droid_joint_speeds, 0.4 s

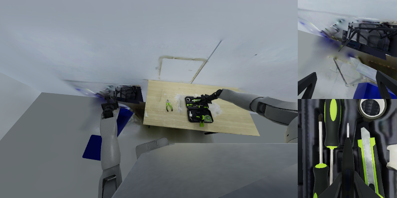R joints -34 -66 81 47 -27 23 48, 417 -642 56, 13 39 -91, 95 -31 0, 17. L joints -6 8 1 -97 -1 41 -1, 592 301 187, 77 11 -63, 1 -99 -16, 89. Torso joints -104. Base. Head -15 62. Camera 172 41 911, 45 -12 -88, -26 -97 0

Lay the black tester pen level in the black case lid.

[0.02, 0.09, 0.01, -0.12, 0.00, 0.05, 0.00, 1.00, 0.00, 0.00, 0.00, 0.00, 0.00, 0.00, 0.00, 0.01, 0.000, 0.000, 0.000, 0.000, 0.00, 0.00]
